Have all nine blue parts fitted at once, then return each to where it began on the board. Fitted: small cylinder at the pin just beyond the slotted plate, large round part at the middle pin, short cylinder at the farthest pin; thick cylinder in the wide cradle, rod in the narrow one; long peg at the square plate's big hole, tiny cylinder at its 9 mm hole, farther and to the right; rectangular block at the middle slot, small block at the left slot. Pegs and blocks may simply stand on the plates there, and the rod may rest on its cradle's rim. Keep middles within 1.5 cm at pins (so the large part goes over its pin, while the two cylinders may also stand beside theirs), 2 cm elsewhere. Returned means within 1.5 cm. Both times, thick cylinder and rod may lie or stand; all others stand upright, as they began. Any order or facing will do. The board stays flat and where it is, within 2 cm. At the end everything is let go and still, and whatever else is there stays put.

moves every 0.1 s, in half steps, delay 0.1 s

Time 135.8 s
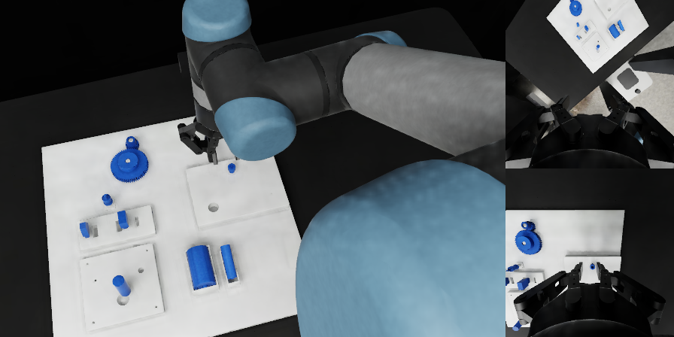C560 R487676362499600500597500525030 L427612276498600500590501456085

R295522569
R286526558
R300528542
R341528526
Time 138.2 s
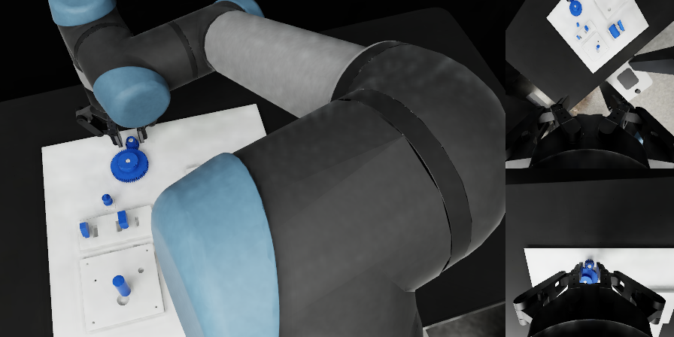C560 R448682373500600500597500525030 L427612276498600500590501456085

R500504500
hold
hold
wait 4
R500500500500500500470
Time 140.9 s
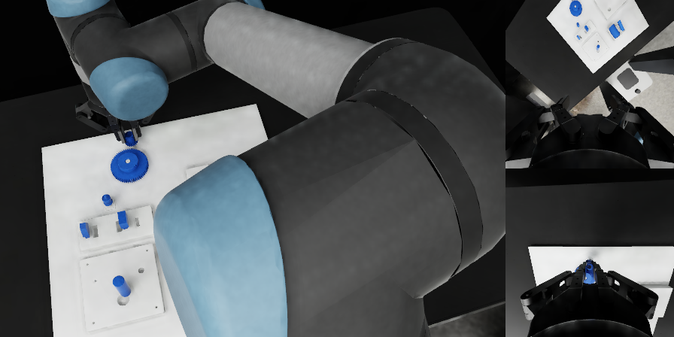C560 R448678373500600499597500525014 L427612276498600500590501456085

R499464502
R498472504
R498480504
R498482504
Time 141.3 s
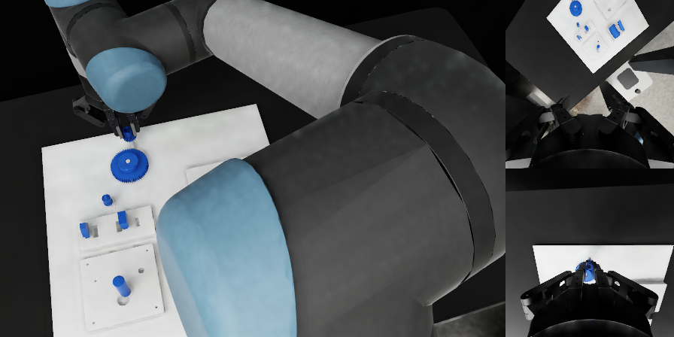C560 R448675373500600499597500525014 L427612276498600500590501456085

R498484504
R498486504
R499488502
R499494502
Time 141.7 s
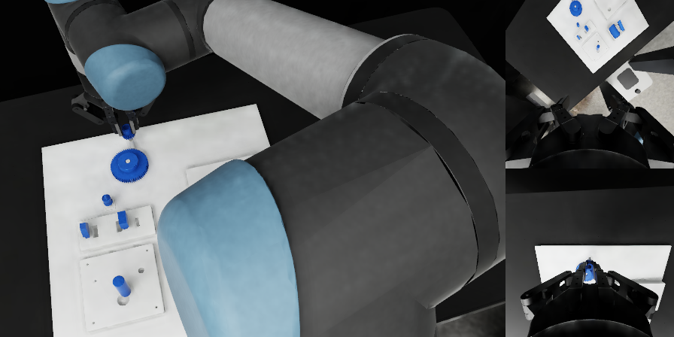C560 R448673373500600500597500525014 L427612276498600500590501456085

hold
hold
hold
hold
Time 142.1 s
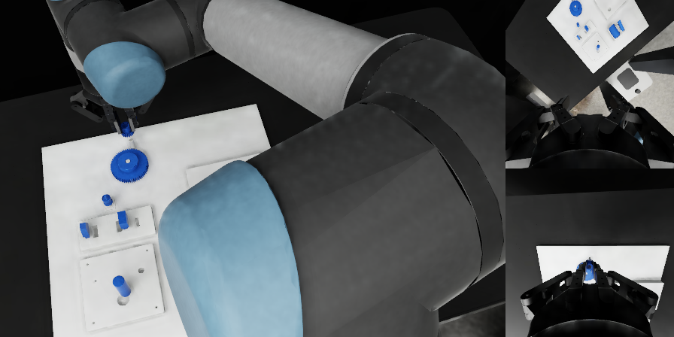C560 R448672373500600500597500525014 L427612276498600500590501456085

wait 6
R518508499
R557520500
R611534498
R655544492
R676546486
R656540481
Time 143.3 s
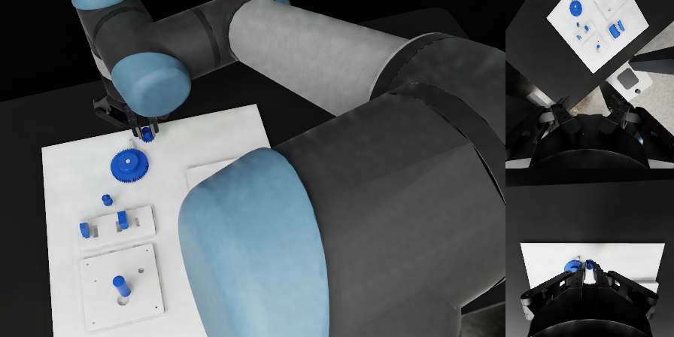C560 R458676373500600500597500526014 L427612276498600500590501456085

R613526484
R571514489
R538504493
R521498498
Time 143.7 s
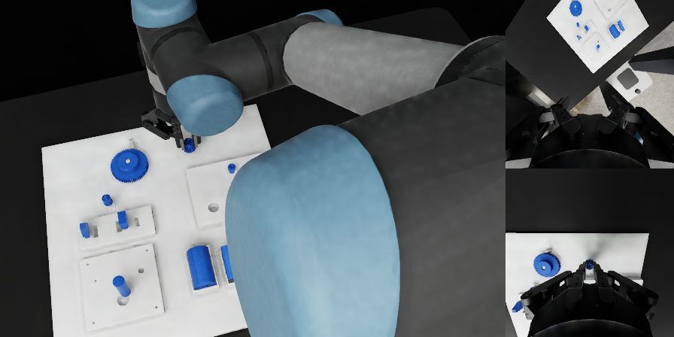C560 R473681371500600500597500526014 L427612276498600500590501456085

R509496500
R501496503
R497496503
R492498503
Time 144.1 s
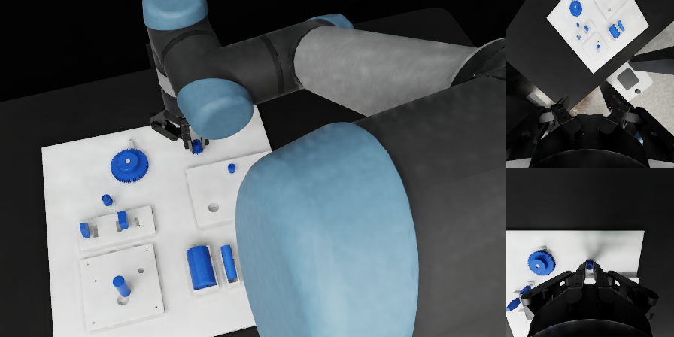C560 R476681370500600500597500525014 L427612276498600500590501456085

R493498501
R493498501
R494500499
R496502498
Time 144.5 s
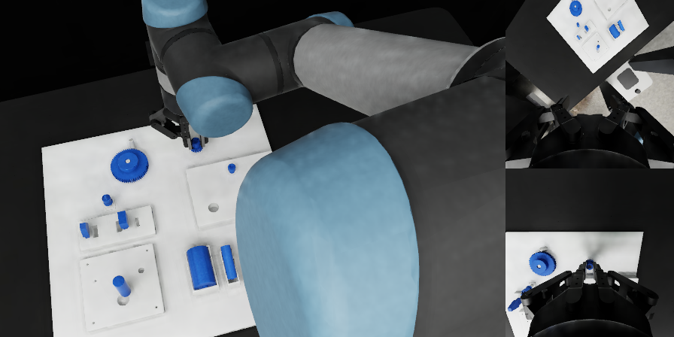C560 R476680371500600500597500525014 L427612276498600500590501456085

R496504498
R499506497
R501506498
R501506498
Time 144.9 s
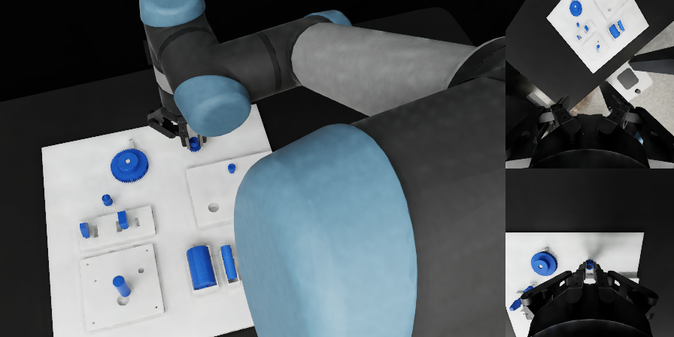C560 R475680371500600500597500525014 L427612276498600500590501456085

R501504498
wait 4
R502504501
R502508501
R502510501
R502512501
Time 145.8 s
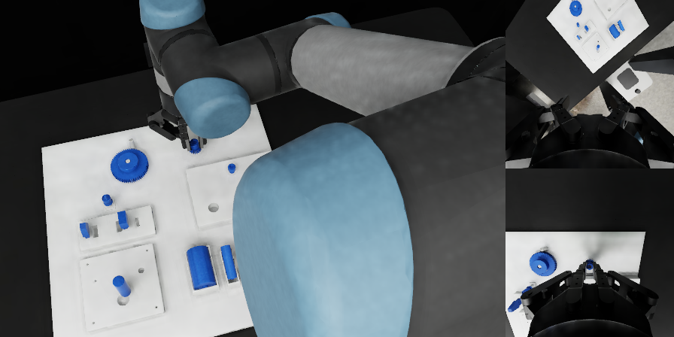C560 R475681371500600500597500525014 L427612276498600500590501456085

R502510501
R502508501
R502506501
R502504501
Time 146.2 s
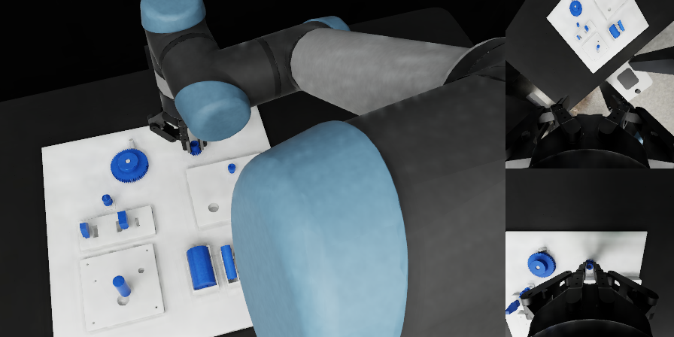C560 R475682371500600500597500525014 L427612276498600500590501456085

R502502501500500500534
R502500501500500500534
R502500501500500500534
R502498501500500500534
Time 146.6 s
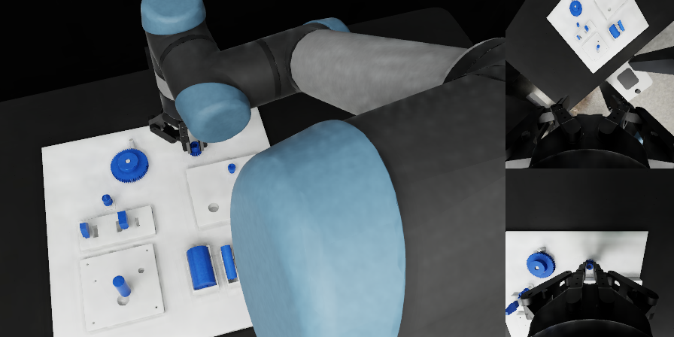C560 R475683371500600500597500525016 L427612276498600500590501456085

R502498501500500500530
R500498500500500500515
R500498500
hold
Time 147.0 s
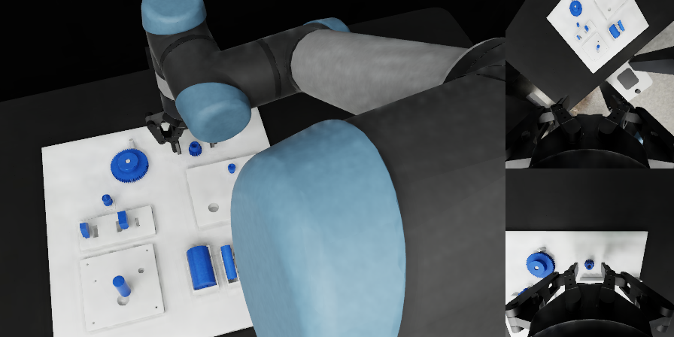C560 R475683371500600500597500526048 L427612276498600500590501456085

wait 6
R499486502
R499474502
R499474502
R499478502
R499484502
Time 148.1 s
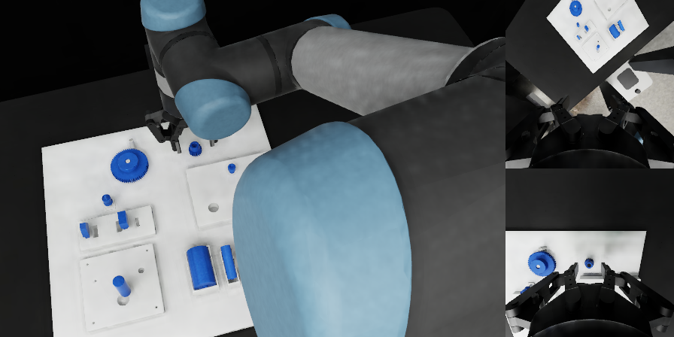C560 R475681370500600499597500526048 L427612276498600500590501456085

R499490502
R499492502
R499496502
hold
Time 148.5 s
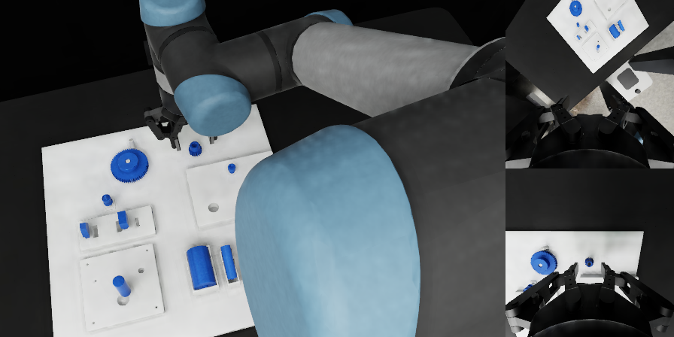C560 R475679371500600500597500526048 L427612276498600500590501456085

hold
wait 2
R443504489
R338506461
R284508438
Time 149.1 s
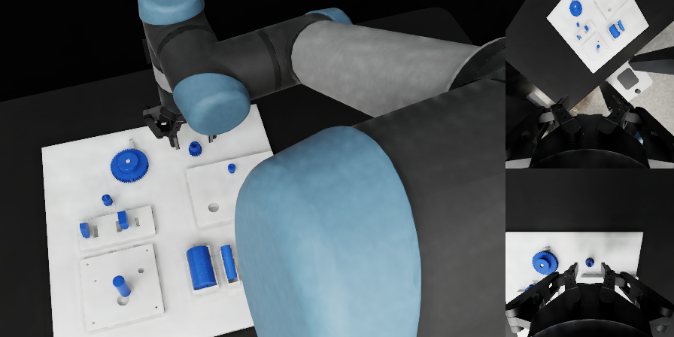C560 R473679371500600500597500525048 L427612276498600500590501456085

R307510442
R361510452
R420510468
R459510479
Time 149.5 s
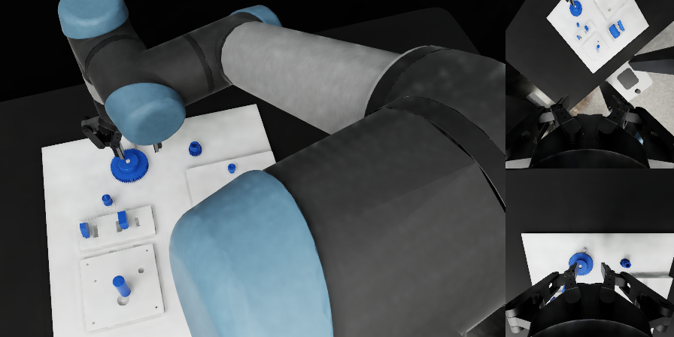C560 R451679365499600501597501525048 L427612276498600500590501456085

R480512486
R491512491
R496510494
R500508496
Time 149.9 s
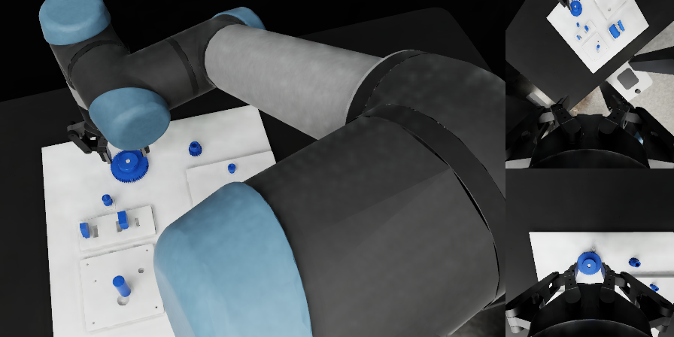C560 R448679363499600500597500525048 L427612276498600500590501456085

R501504498
hold
hold
hold
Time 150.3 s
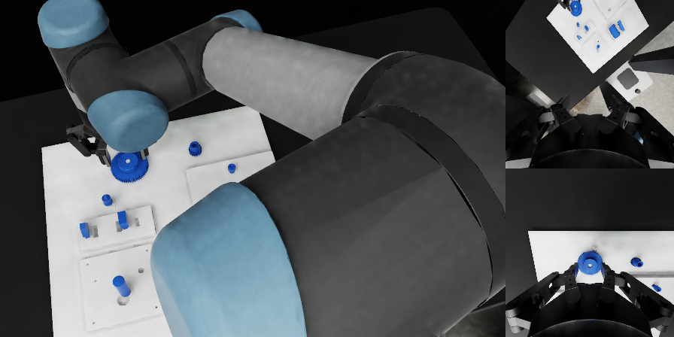C560 R447680363500600500597500526048 L427612276498600500590501456085

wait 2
R502504501
R502514501
R502520501
R502520501
R502516501
R502510501
R502506501
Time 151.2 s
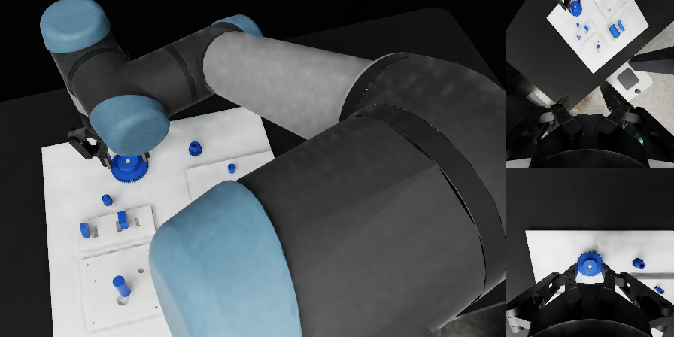C560 R447682363500600500597500526048 L427612276498600500590501456085

R502504501
hold
hold
hold
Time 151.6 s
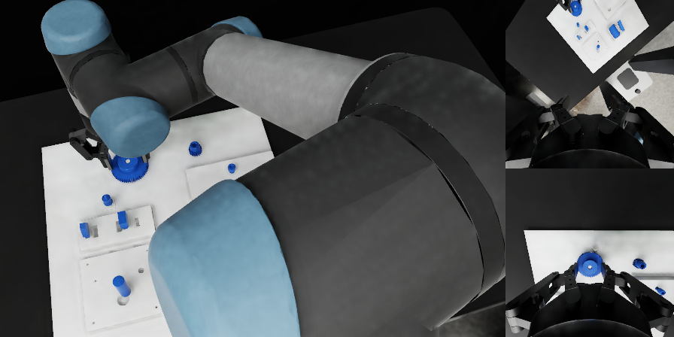C560 R448683363500600500597500526048 L427612276498600500590501456085

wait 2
R500500500500500500460
R500500500500500500460
R500500500500500500460
hold
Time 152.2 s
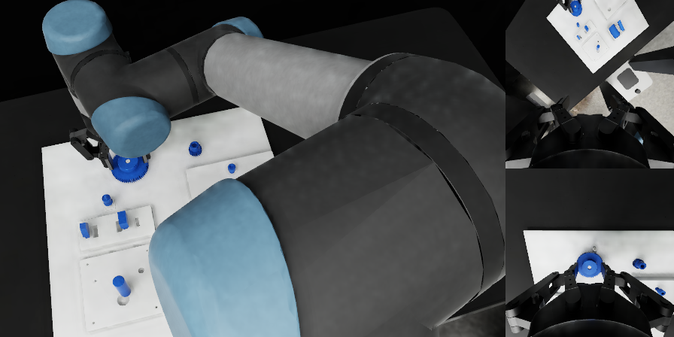C560 R448683363500600500597500526044 L427612276498600500590501456085

R500500500500500500460
R501498498500500500469
R501498498500500500469
R501498498500500500469
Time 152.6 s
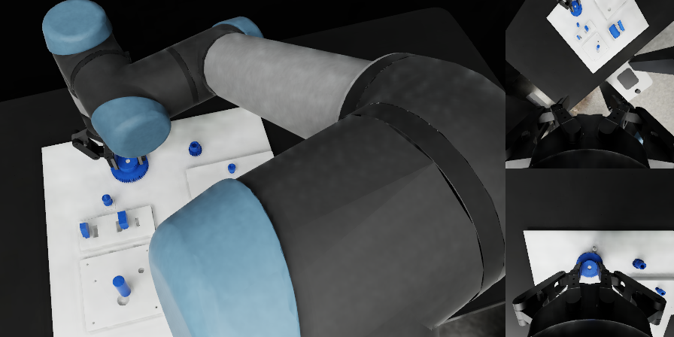C560 R448683363500600500597500526031 L427612276498600500590501456085

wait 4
R501486498
R501474498
R501462498
R500452500
R500444500
R499442502
R499450502
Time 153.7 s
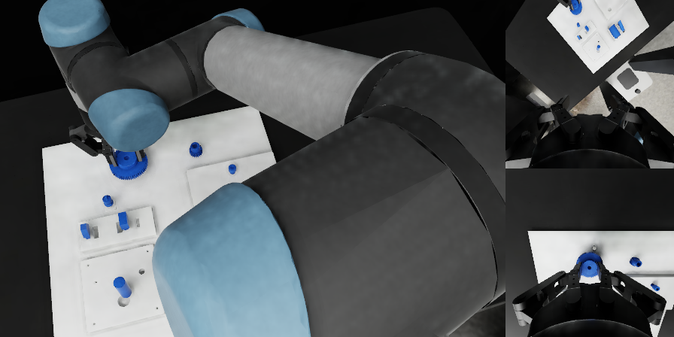C560 R448679363500600499597500526031 L427612276498600500590501456085

R499460502
R498470504
R498478504
R498482504
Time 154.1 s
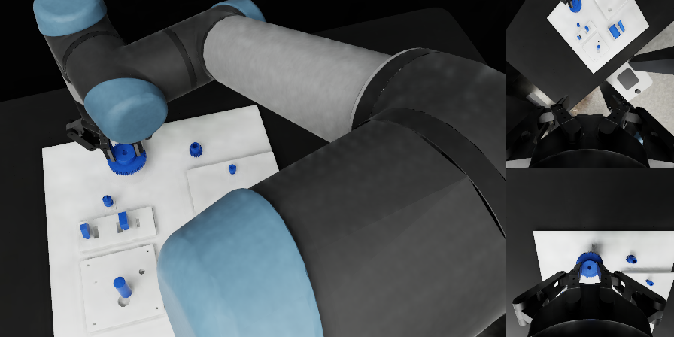C560 R448675362500600499597500526031 L427612276498600500590501456085

R498484504
R498486504
R498490504
R499494502
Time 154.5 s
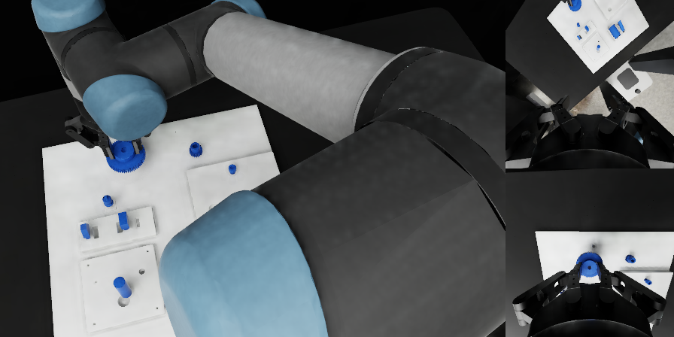C560 R448674363500600500597500526031 L427612276498600500590501456085

hold
hold
hold
R501504498
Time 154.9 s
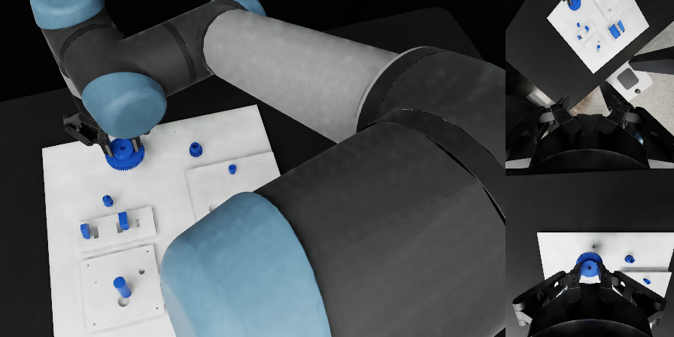C560 R448673363500600500597500526031 L427612276498600500590501456085

R501504498
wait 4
R543504531
R642506594
R744508645
R724504631
R721502617
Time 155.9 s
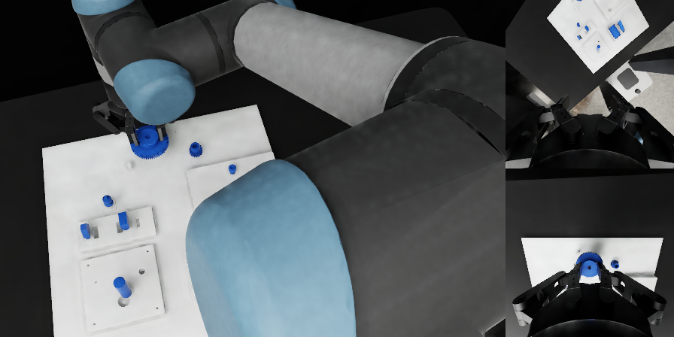C560 R461674372500600500597500526031 L427612276498600500590501456085

R653500575
R598498545
R555498525
R525496512
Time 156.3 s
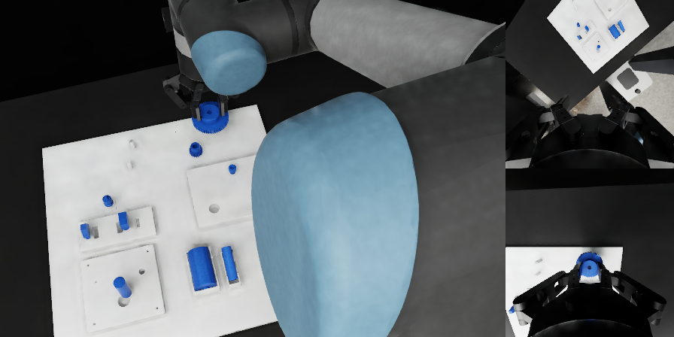C560 R482675383500600500597500526031 L427612276498600500590501456085

R513496506
R504496502
hold
R496498498
